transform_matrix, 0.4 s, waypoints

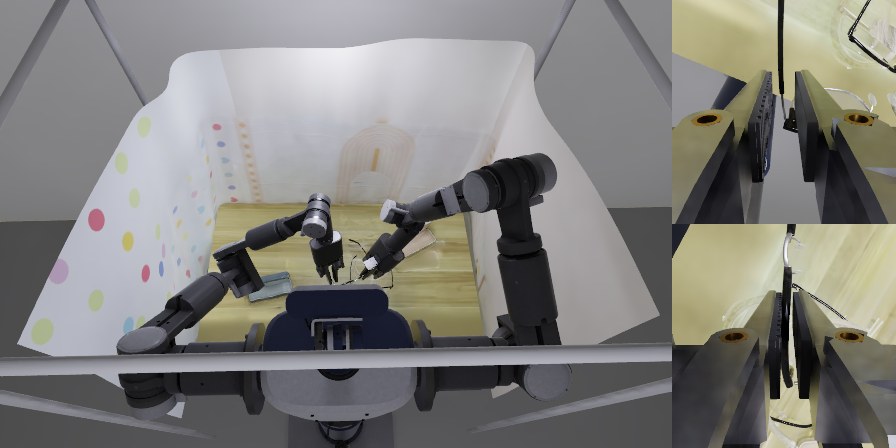R 338 -90 237, -3 35 -94, 86 48 15, 6. L 321 14 252, -20 -7 -98, 43 -90 -2, 12. Camera -167 0 1419, 51 0 -86, -2 -100 -1
right matrix: -0.506 0.862 -0.026 0.338 0.805 0.483 0.346 -0.090 0.311 0.155 -0.938 0.237; gripper: 0.006
left matrix: 0.883 0.425 -0.197 0.321 0.419 -0.905 -0.075 0.014 -0.210 -0.016 -0.978 0.252; gripper: 0.012

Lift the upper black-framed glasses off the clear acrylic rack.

right matrix: -0.507 0.862 -0.026 0.337 0.804 0.483 0.347 -0.090 0.312 0.155 -0.937 0.237; gripper: 0.000
left matrix: 0.884 0.424 -0.197 0.324 0.418 -0.905 -0.076 0.016 -0.210 -0.015 -0.978 0.263; gripper: 0.014
